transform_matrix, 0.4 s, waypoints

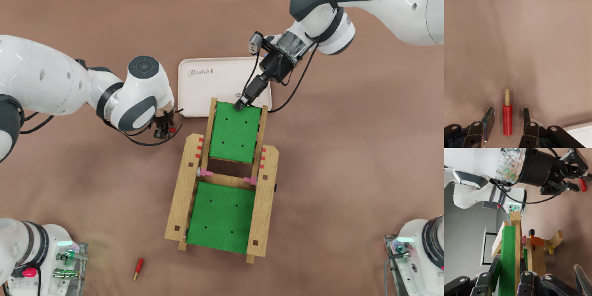R 341 -24 206, -67 68 -29, 36 -5 -93, 26. L 370 196 12, 0 0 -100, 98 -22 0, 36. Camera -82 7 1034, 35 2 -94, -1 -100 -2
right matrix: 0.650 0.355 -0.672 0.341 0.731 -0.048 0.681 -0.024 0.210 -0.934 -0.291 0.206; gripper: 0.026
left matrix: 0.219 0.976 0.003 0.370 0.976 -0.219 0.001 0.196 0.002 0.003 -1.000 0.012; gripper: 0.036

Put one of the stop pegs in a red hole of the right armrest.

right matrix: 0.650 0.355 -0.672 0.341 0.730 -0.048 0.681 -0.024 0.210 -0.934 -0.290 0.206; gripper: 0.000
left matrix: 0.223 0.975 -0.001 0.367 0.975 -0.223 0.001 0.196 0.000 -0.001 -1.000 0.014
